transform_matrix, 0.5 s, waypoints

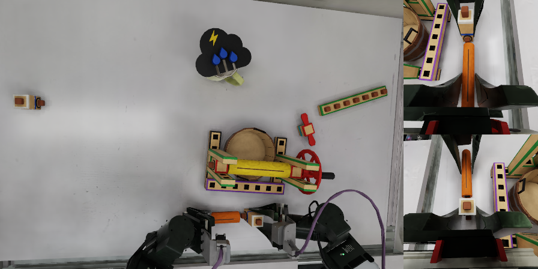R 192 -58 32, -3 90 -43, 100 1 -4, 31. L 185 64 27, 3 -87 -49, -100 -2 -2, 31. Camera 449 208 702, -5 -17 -98, 4 -99 16
right matrix: 0.033 0.999 -0.025 0.192 0.435 0.009 0.901 -0.058 0.900 -0.041 -0.434 0.032; gripper: 0.031
left matrix: -0.004 -1.000 0.028 0.185 -0.492 -0.022 -0.870 0.064 0.871 -0.017 -0.492 0.027; gripper: 0.031

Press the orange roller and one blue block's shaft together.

right matrix: 0.033 0.998 -0.053 0.186 0.435 0.034 0.900 -0.054 0.900 -0.053 -0.433 0.028; gripper: 0.019
left matrix: 0.010 -1.000 0.015 0.181 -0.502 -0.018 -0.865 0.066 0.865 0.001 -0.502 0.024; gripper: 0.019
